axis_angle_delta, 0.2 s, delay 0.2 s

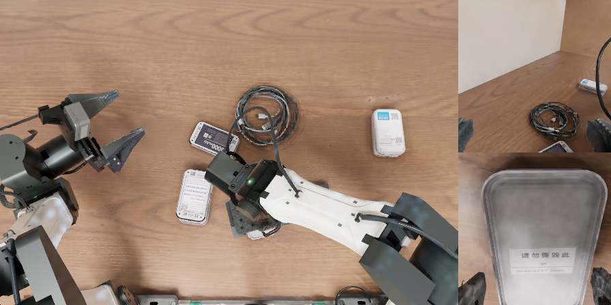R 181 -7 29, -2 -2 -100, 25 -97 1, 73. L 322 227 228, 57 -82 0, -82 -57 2, 75. Camera 26 38 890, 33 2 -95, 0 -100 -2

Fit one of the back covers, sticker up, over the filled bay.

right position: 0.0 0.0 0.0; rotation: -0.83 -0.54 -0.13 0.1; gripper: 5.4
left position: 0.0 0.0 0.0; gripper: 7.6
